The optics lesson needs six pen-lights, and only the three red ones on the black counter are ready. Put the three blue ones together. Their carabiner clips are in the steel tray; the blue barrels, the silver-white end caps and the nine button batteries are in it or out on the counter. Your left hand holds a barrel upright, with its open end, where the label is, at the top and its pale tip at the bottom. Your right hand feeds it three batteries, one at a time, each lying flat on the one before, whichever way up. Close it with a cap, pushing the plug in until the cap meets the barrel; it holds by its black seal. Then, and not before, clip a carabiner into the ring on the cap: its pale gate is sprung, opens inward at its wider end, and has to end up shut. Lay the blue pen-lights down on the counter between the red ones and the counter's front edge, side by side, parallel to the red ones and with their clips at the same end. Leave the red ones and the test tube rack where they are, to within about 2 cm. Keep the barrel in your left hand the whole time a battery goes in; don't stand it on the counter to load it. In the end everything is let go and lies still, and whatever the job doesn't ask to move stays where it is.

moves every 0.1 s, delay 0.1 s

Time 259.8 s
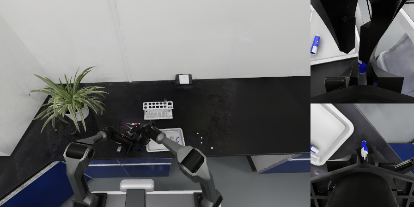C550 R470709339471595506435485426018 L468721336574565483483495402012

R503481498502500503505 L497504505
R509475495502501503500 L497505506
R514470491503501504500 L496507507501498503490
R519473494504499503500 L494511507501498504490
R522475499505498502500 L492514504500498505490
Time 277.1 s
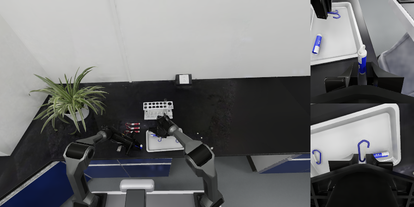C550 R501713355492599512402490519013 L469720337574566484484495401012

R470478487503521511490
R470478486503521511490
R470478485502520511490
R470479485501520511490
R471480485501519511490
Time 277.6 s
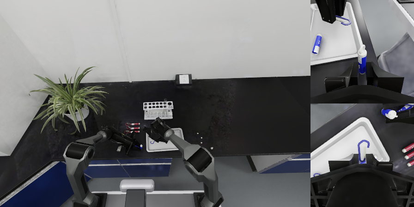C550 R490709347488598515416481550013 L469720337574566484484495401012

R473481486501517510490
R480483492502511508490
R482484493502509507490
R483485494502507507490
R482485494502507507490
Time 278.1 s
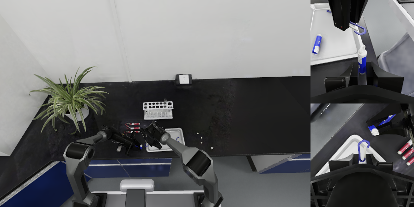C550 R483707341485598515429479567013 L469720337574566484484495401012

R485485497503504507490
R486486499503502506490
R486488500503500505490
R487490500503500504490
R486491499503500504490
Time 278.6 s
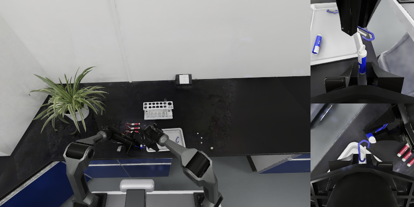C550 R480707339484598515433478571013 L469720337574566484484495401012

R485492500503500504490
R486492501503500504490
R488492503503499504490
R490490504503499504490
R491490504503499504490
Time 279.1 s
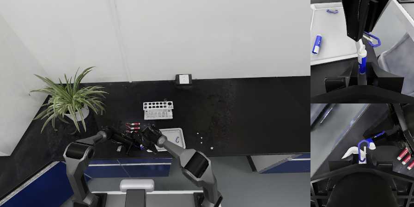C550 R477708337484598515434478572013 L469720337574566484484495401012

R492490504503499504490
R492490504503499504490
R493491504503499503490
R495493502502499502490
R498495501
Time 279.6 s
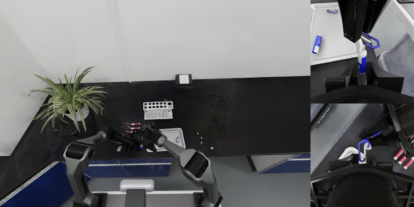C550 R476707338482597516434476571013 L469720337574566484484495401012

R499497500
R500497500
R500497500
R500498500
hold
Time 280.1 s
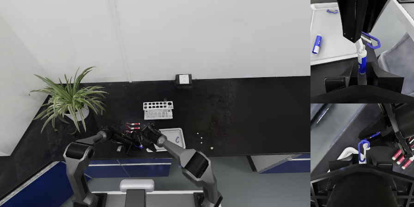C550 R476706338481597517434475571013 L469720337574566484484495401012

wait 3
R500502500
R500505500
R500505500
R501505499
R502505498
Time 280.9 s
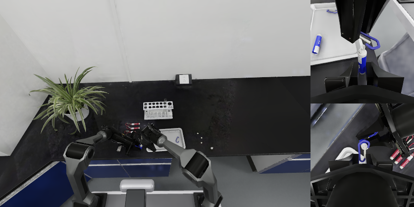C550 R475705339480596518434473570013 L469720337574566484484495401012

R502506498
R502506498
R502506498
R502510498498500497490
R502514499497500496490
R502514499497500497490
R502512499497500497490
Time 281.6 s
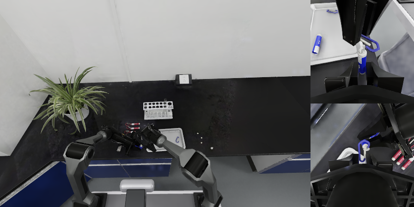C550 R475707338481597517434475571013 L468720337574566485484495401012

R502510499498500497490
R502508499
R501505499
R501503500
R501502500
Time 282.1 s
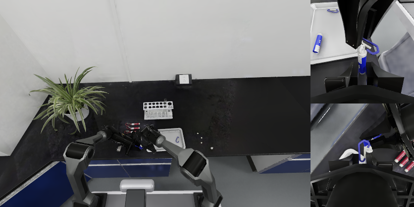C550 R475709338482597515433477571013 L468720338574566485484495401012

R501502500
R502502500
R503502502499501499490
R505501504499502500490
R506500506
R507500507500503500490
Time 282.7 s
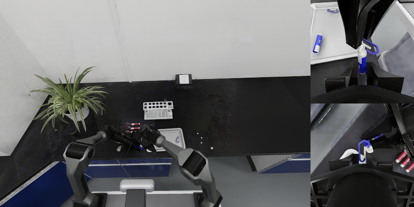C550 R476710338483597515433478571013 L468720338574566485484495401012

R506500506
R504500504
R503500503
R504500503
R504500503
R503500503
R503500502
R502500501
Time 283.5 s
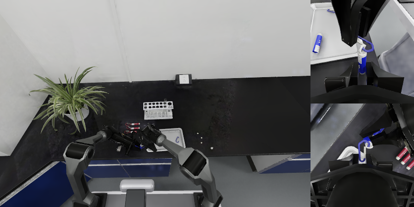C550 R477710340483597515434478572013 L468720337574566485484495401012

hold
hold
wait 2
R500500500500500500517
R500500500500500500517
R500500500500500500512
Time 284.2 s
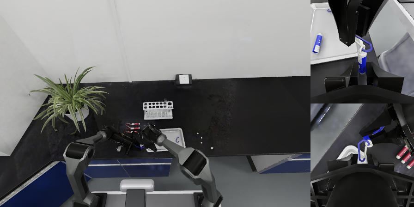C550 R477710340483597515435478573022 L468720337574566485484495401012

hold
hold
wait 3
R504498503500501500500
R507496507500503501500
R513490512502505502500
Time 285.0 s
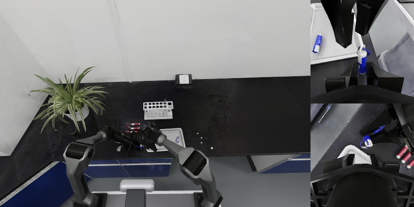C550 R477710341483597515436478573028 L468720337574566485484495401012

R517483516503506503500
R521484516503505502500 L498494502504501500490
R524489515503503501500 L495489505509502501490
R529497518504501498500 L489489508513503504490
R533501522505499496500 L484492512516503506490
